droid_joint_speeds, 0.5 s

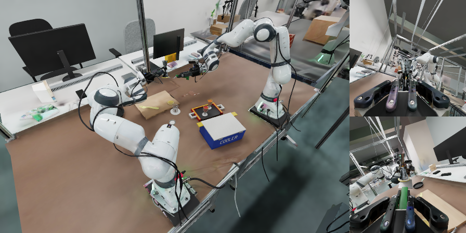R joints 33 23 -5 -121 125 113 -126, 533 -33 255, 22 97 -2, 88 -21 -43, 20. L joints 35 72 -73 -99 -55 129 110, 581 69 337, -14 -95 27, -91 23 35, 21. Camera -352 753 964, 55 -46 -70, -64 -77 0

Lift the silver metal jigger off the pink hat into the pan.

[0.03, 0.01, -0.03, 0.00, 0.02, -0.01, -0.39, 1.00, 0.02, 0.04, -0.02, 0.00, 0.14, -0.07, 0.30, 1.00]
